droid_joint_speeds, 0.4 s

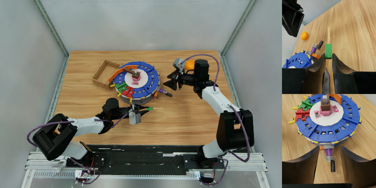R joints 7 87 59 0 -54 -23, 380 -122 188, 40 87 -30, 91 -42 -3, 47. L joints -42 82 24 51 39 42, 228 -14 149, 16 -98 -8, -80 -8 -60, 14. Camera -142 -3 941, 50 2 -86, 2 -100 -2

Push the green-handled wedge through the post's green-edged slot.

[0.00, 0.00, 0.00, 0.01, 0.00, 0.01, 0.46, 0.04, -0.46, 0.17, -0.59, -0.50, -0.42, 1.00]
